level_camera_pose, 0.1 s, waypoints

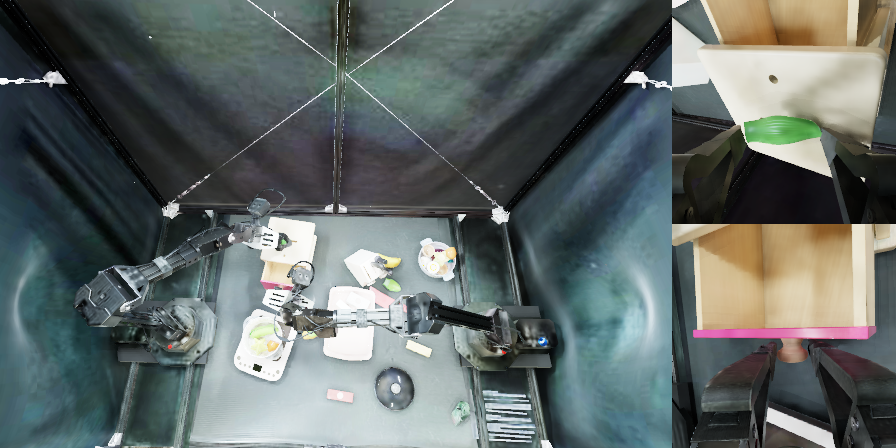R -159 1184 323, -33 75 57, 86 48 -13, 24. L -156 1106 463, 55 79 29, -83 45 34, 58. Camera 1244, 1 90 43, 100 -1 0
R460796331467575557586548487024 L461776366555579529417545534058

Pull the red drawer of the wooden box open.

R459796325466575557586549487000 L461777365554580528417544533018
